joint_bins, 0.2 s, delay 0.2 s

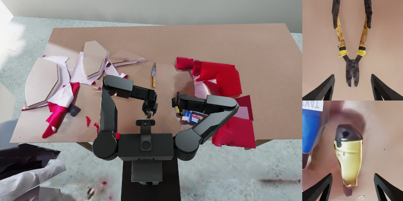R joints -78 51 96 -124 76 72 -49, 372 -234 48, 18 0 -98, 0 100 0, 66. L joints 93 -3 -111 98 -28 -67 48, 306 -10 47, -36 10 -93, 25 97 1, 56. Camera -193 -36 1201, 47 1 -88, -1 -100 -2

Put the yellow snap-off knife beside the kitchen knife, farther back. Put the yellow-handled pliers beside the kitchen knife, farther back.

129 130 130 129 128 123 129 172 126 127 130 131 130 126 123 143
